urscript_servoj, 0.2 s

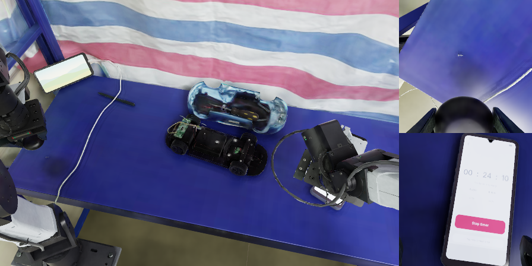R joints 33 80 39 -28 27 45, 277 -221 65, 53 -21 -83, -31 -95 4, 98. L joints 35 76 57 -63 0 -1, 199 451 121, 12 9 -99, 59 -80 0, 45. Camera -121 9 698, 58 11 -81, 20 -98 1
servoj([0.5822, 1.3890, 0.6866, -0.4901, 0.4781, 0.7922]) # right
rq_move(2) # right
servoj([0.6138, 1.3221, 1.0020, -1.0973, -0.0072, -0.0226]) # left
rq_move(137) # left

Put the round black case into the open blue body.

servoj([0.6046, 1.3486, 0.6747, -0.5170, 0.5755, 0.9049]) # right
rq_move(1) # right
rq_move(255) # left
